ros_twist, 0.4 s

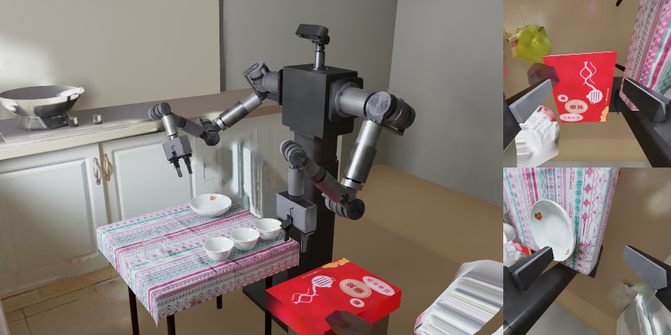R 478 -319 133, -8 42 -90, 15 -89 -43, 79. L 451 429 118, -1 0 -100, 1 -100 0, 80. Camera 1328 1484 878, -52 -78 -34, -83 56 0

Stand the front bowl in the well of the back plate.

right_twist: {linear: {x: 0.000, y: 0.000, z: 0.000}, angular: {x: 0.00, y: 0.00, z: 0.00}}
right_gripper: {position: 0.080}
left_twist: {linear: {x: -0.024, y: -0.119, z: -0.042}, angular: {x: -0.30, y: 0.06, z: -0.25}}
left_gripper: {position: 0.080}
